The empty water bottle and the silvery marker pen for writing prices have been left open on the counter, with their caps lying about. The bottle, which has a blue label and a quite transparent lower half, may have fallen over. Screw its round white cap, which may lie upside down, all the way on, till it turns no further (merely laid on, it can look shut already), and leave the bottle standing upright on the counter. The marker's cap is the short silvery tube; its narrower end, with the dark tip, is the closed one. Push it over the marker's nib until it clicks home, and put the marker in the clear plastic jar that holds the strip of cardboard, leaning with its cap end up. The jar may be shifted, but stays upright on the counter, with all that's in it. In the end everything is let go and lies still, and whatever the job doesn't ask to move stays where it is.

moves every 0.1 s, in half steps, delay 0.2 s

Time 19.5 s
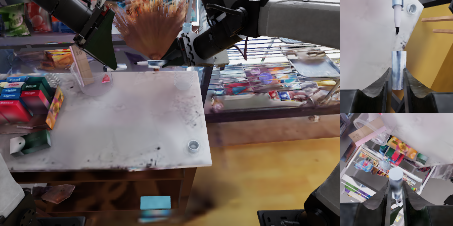C551 R496591363440574530521551417014 L468581350571571496548449429014

R500506500 L499496502
R500504500 L498496499
R500504500 L498496499
R500504500 L498496499
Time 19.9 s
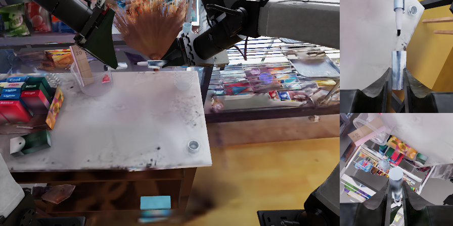C551 R495591363440574530521551417014 L468580350571570498548450428014

R500504500 L499496497
R500504500 L499496497
R500504500
R500504500
R500504500
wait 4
R500504500 L502504501
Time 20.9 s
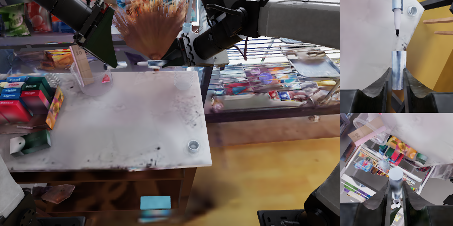C551 R495591363440574530521551417014 L468580350571570498548450428014

L505504502
L510506507
L516506509500498500490
R500504500 L519508513
L519510517
L519514517
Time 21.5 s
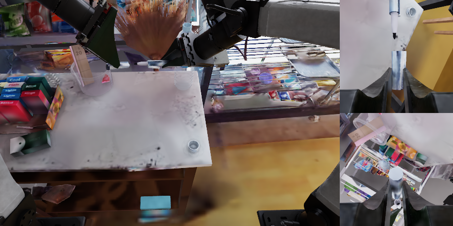C551 R495591363440574530521551417014 L470580350571570498547450427014

L520516520500496500490
L523518523
L524522524
L526526525
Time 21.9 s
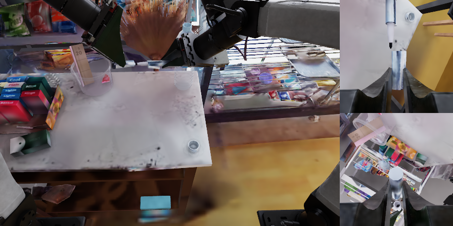C551 R495591363440574530521551417014 L473579351572569499547451426014

L527530527495498502490
L525532528494496504490
L519534530494496504490
R480482485501492507490 L528532536500498500490
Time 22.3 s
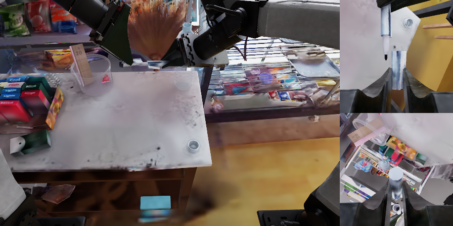C551 R495591363440574530521551417014 L477579352573569500546451426014

R459466469502482516490 L539528546507502494490
R461464470502482516490 L534528541506502496490
R448448460503476523490 L535524544508504492490
R438434453507472529490 L538520543509504489490
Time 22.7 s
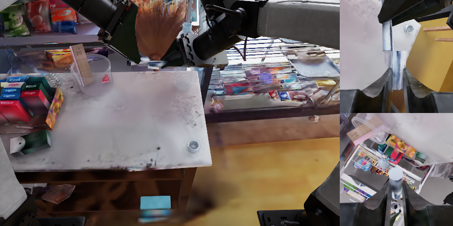C551 R494591362438574528522551417014 L481580355574567501544452424014

R447436461508476527490 L531520538507504490490
R460444476508482521490 L524520530501502492490
R467446481509484519490 L520522524501502494490
R467448481509486519490 L518522523499502493490
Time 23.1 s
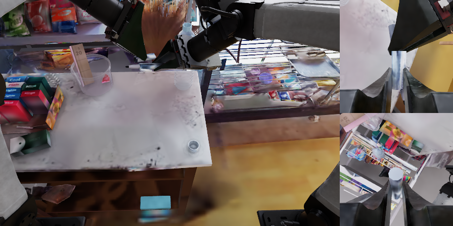C551 R490589357433571522525550417014 L484580358576565503542455421014

R474452489511490516490 L513526519
R494470508510500507490 L500530509490500502490
R513488521507508499490 L489530500486496507490
R526500531506514492490 L480522491485494509490
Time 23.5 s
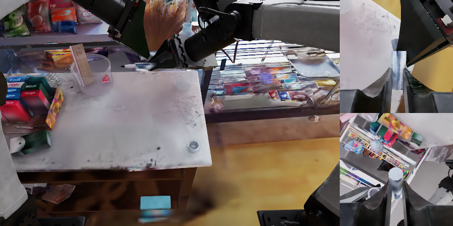C551 R488587355429568520527551419014 L486580359577563504540455420014

R521498527507512494490 L478520490487494510490
R527504532506516492490 L476520485484494511490
R535508535505518489490 L474520484484494512490
R538512538504518486490 L471520483484494512490
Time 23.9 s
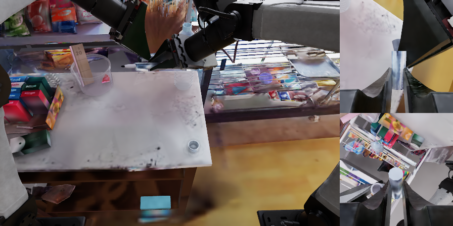C551 R488587356430568520527552419014 L486581359577564503541454421014

R540516537504520486490 L469520480483494514490
R538516537504520486490 L470520478483494514490
R537518534502518486490 L471520476483494514490
R539518535502518486490 L470518474481494513490
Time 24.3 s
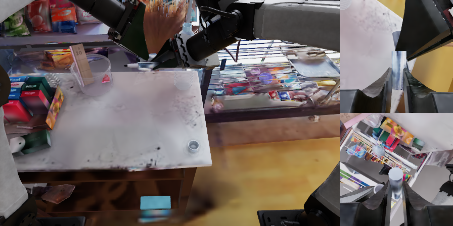C551 R490588358432570523526552418014 L485581360576565503542454422014

R541520536502520486490 L470518474481494513490
R537518534502518486490 L470516474481494513490
R532516532503516488490 L474516475482496512490
R531514529502516490490 L476514474484496512490
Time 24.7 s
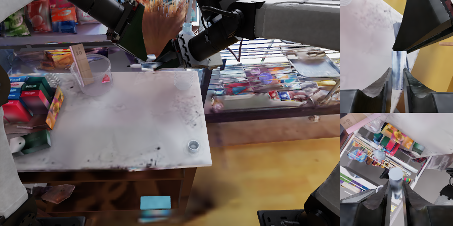C551 R491589359434571524525551418014 L484582359575566503543454423014

R529512528501516492490 L477514479484496511490
R527510527501514492490 L477514479486496511490
R527510527501514492490 L478514481487496510490
R523508523501514494490 L481512483489496510490
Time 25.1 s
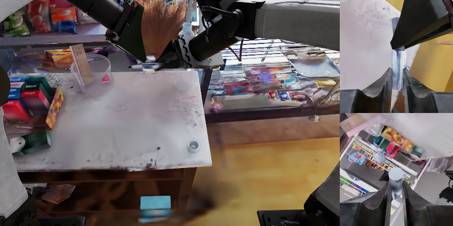C551 R492590359436572526525551418014 L483582358575566502544453424014

R514504517499510497490 L489510484490498507490
R508500512500508500490 L494508484492500503490
R504498511500506500490 L498506486492500503490
R503498512502506501490 L499504487493502501490
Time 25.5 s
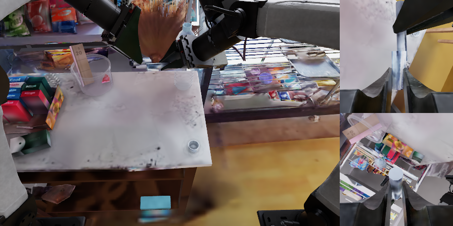C551 R495591361439574527524551417014 L481583358572569502547453426014

R503496512 L499504487493502501490
R501496512 L499502488
R501496512 L500502489
R499494508 L504502491
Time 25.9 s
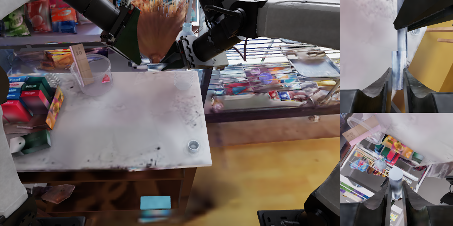C551 R495592361440575528524550417014 L480583358571570502548452427014

R499494508 L509500491
R499494508 L509500491
R497494507 L500498485497504497490
R499494508 L494496478496508498490
R497496507 L483494473495508498490
R498494505 L477490468495506498490
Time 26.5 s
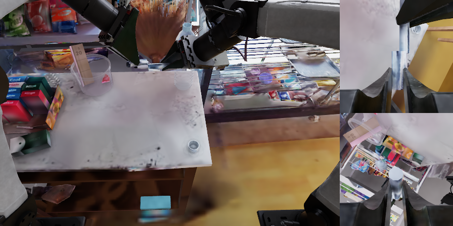C551 R496592361440575528523549416014 L479584358571571502549452427014

R498494505 L481488468495506496490
R498494505 L485484469498504495490
R496500494 L490476478503504493490
R494512469493488495490 L491468500517502490490
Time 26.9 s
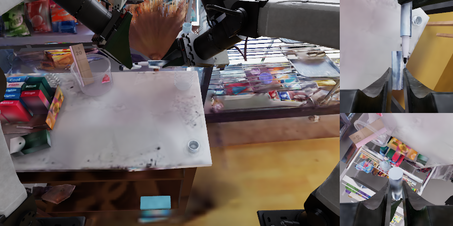C551 R496590366440572535517554417014 L474586352568573494550447431014

R494516460490486493490 L491464511525502489490
R496518463490488493490 L492468518525502489490
R497518466490488493490 L489470524525500489490
R499516469490490493490 L489472526525498489490
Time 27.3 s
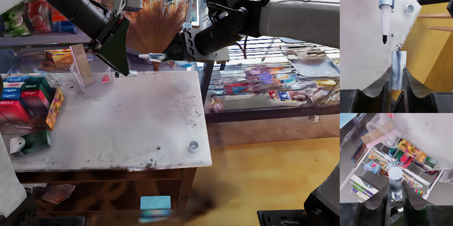C551 R496589367440571536516555418014 L473585349568572491549445433014

R499512473491492496490 L492472527526498490490
R497506481494494499490 L497472527526500490490
R498502490 L501474527526502490490
R498500495 L501476527526502490490
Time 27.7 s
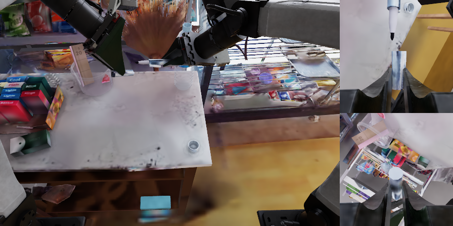C551 R496591364441574532520552417014 L471584349569572491550445434014

L501476527526502490490
L501476527526500492490
L502478529524500491490
L504484530520500494490
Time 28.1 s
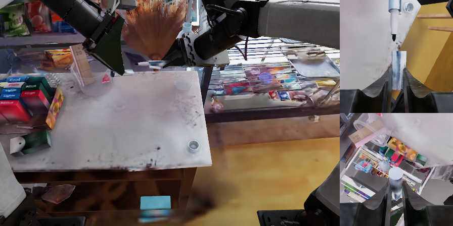C551 R496591363440574530521551417014 L471583348569572493549445432014

L505494528515500496490
L505500524512500497490
L503500517508500497490
L502500510
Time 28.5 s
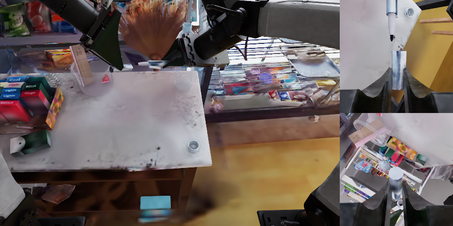C551 R496591363440574530521551417014 L471581350571570497548449429014

L500502504
hold
hold
R501496503
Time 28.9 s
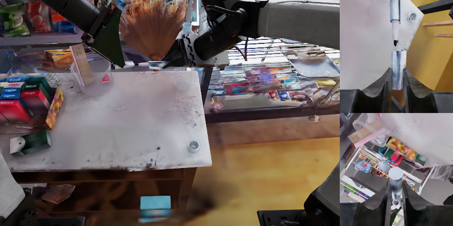C551 R496592363440574530521551417014 L472581352572569499547450427014

R500496504
R498496504
R498496504
R499496502
R499496502
R499496502
R499496502
R499496502
R499496502
R499496502 L503504503502498501490
R499496502 L505506509
R499496502 L505508504
R499496502 L505508502499496502490
R499496502 L504508500
R499496502 L504504500
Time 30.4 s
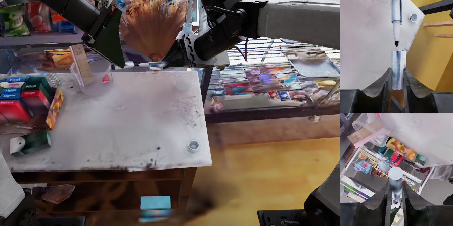C551 R496592363440574530522551417014 L472582352572569499547450427014

L504500500
L504498500
L504498500
L504498500
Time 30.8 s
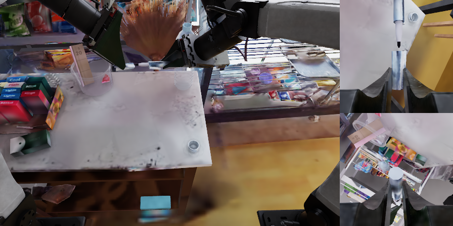C551 R496592363440574530521551417014 L472583352572569499548450428014

hold
hold
hold
hold
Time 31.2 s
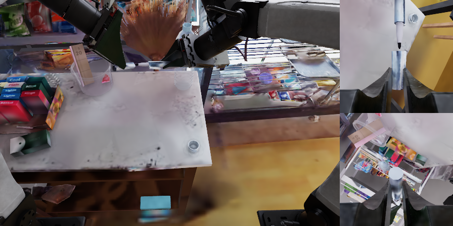C551 R496592363440574530521551417014 L472583353572569500548449429014

hold
hold
hold
hold
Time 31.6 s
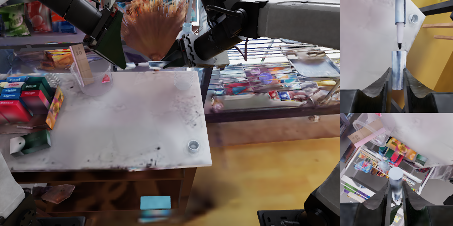C551 R496592363440574530521551417014 L472583353572570500549450429014

hold
hold
hold
hold
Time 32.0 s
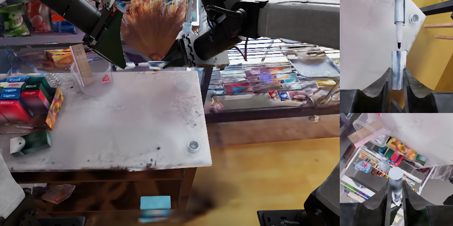C551 R496592363440574530521551417014 L472582353571570500549450429014

L503500499
L505500498
L507500499
L507500499
L507500503
L509502504
L512502507
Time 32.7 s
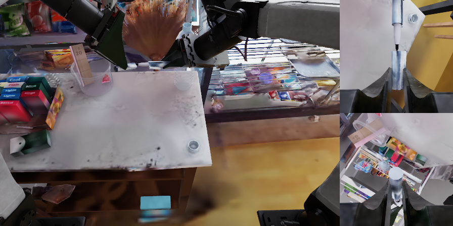C551 R496592363440574530521551417014 L473583352571570500549450428014

L514504508
L515506511
L516506514
L513506510
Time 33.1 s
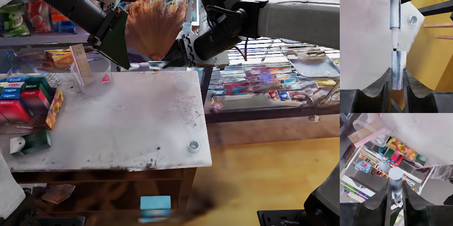C551 R496592363440574530521551417014 L475583352571570500549451428014

L511506509
L509506509
L508506508
L508506508
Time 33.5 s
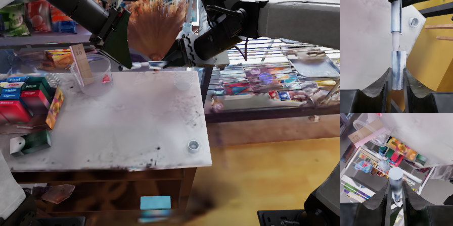C551 R496592363440574530521551417014 L475583353571570501549452428014

L506506507
L506506507
L507506505
L507504505
L503502503
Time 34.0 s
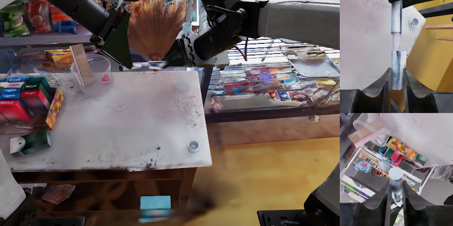C551 R496592363440574530521551417014 L476583353571571501550451428014

hold
hold
hold
hold
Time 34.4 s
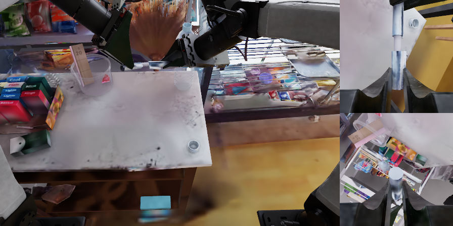C551 R496592363440574530521551417014 L476583354571570501550451428014

L504500502
L505502502
L512504507500502500490
L518506508
L518506508
L515506506
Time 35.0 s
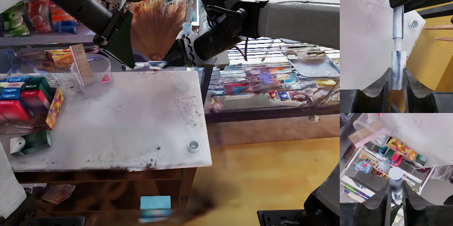C551 R496592363440574530521551417014 L477584355571570500549450428014

R479480484500490509490 L530502516507504494490
R457464468501482518490 L543502526511508490490
R455462467500480520490 L543502526513508490490
R439444451500472529490 L554496531517510486490
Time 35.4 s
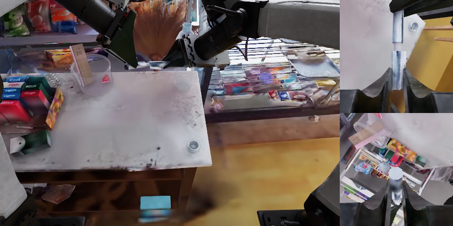C551 R497592363442575531521551417014 L479584356572570500549450429014

R419424431501460538490 L563490536524512480490
R417422431500462539490 L560490537524512480490
R418424433498462539490 L558488537524512480490
R420424434498464539490 L556488536524510480490
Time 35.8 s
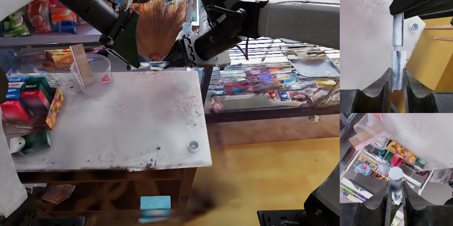C551 R497592364442575532522552417014 L480585356571570499548450428014

R420424434498464539490 L555488535524510480490
R420424434498464539490 L555488535524510480490
R435440449497472531490 L544490528520508485490
R447450461498478525490 L536492522516506488490
R455460469497482521490 L529494519513506490490
R455460469497482521490 L529494519513506490490
R463468475496486518490 L524494515510504491490
R469472480498488514490 L521496512510504493490
R475478482497492512490 L517496510509504495490
R480480487497492512490 L515496506506502496490
R483484488496494509490 L513498506506502496490
R486488492497496507490 L509498504505502498490
R490490493498498505490 L508498501503502499490
R495494498496500505490 L504498500
R495494498 L504498500
R495494498 L504498500
R495494498 L504498500
R495494498 L504498500
R495496498 L504498500
R495494498 L504498500
R495494498 L504498500
R495494498 L504500500
R494494499 L504500500
